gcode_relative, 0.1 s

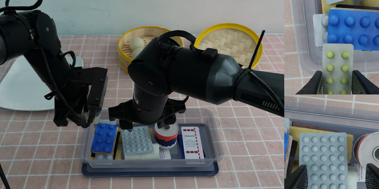R 328 27 107, 26 5 -96, 13 -99 -2, 56. L 356 164 107, 2 -18 -98, -99 11 -4, 28. Camera 19 40 526, 69 -2 -73, -2 -100 0

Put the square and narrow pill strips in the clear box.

T1 G91 G1 X-2.3 Y-27.4 Z-0.8 A2.3 B0.9 C-1.5 S29.5
T2 G91 G1 X-6.9 Y-25.8 Z-0.6 A0.0 B0.8 C0.9 S0.0
